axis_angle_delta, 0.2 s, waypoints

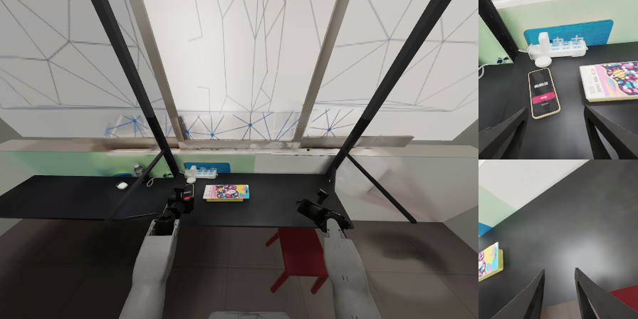R 527 -245 142, 76 10 -64, -27 -85 -46, 37. L 561 345 141, 87 5 -49, -1 -99 -12, 70. Base. Camera 154 60 746, 77 1 -64, 1 -100 0

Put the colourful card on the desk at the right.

right position: 0.0 0.0 0.0; rotation: -0.84 -0.55 -0.05 0.1
left gripper: 7.0
base: 1.0 0.0 0.0
